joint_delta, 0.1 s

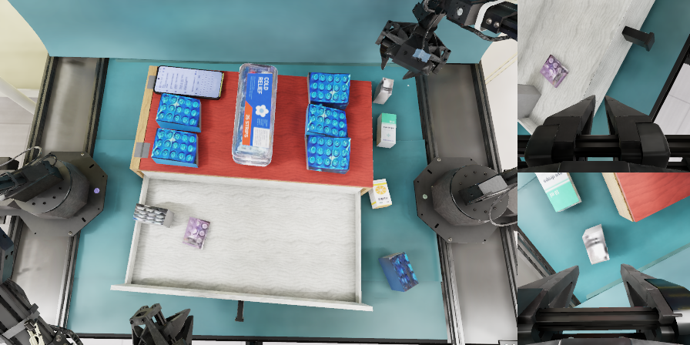R joints -69 6 23 9 67 -133, 302 -323 102, -13 10 -99, 50 87 2, 46. L joints -56 25 2 37 81 -87, -258 139 106, 53 -37 -77, -83 -42 -37, 10. Camera -163 5 806, 28 0 -96, 2 -100 1

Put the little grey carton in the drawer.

R502503502501502501501 L494538509509497472499
